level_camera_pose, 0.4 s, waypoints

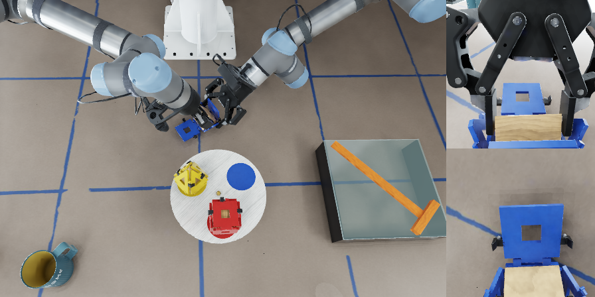R -22 755 455, 36 91 22, -53 0 85, 65. L -7 785 464, -66 63 -41, -54 -1 84, 88. Camera 819, 4 91 41, 100 -5 0
R495689364536591522447500585065 L498696366434563459446499584088

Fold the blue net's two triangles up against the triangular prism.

R488674359536591522447500585065
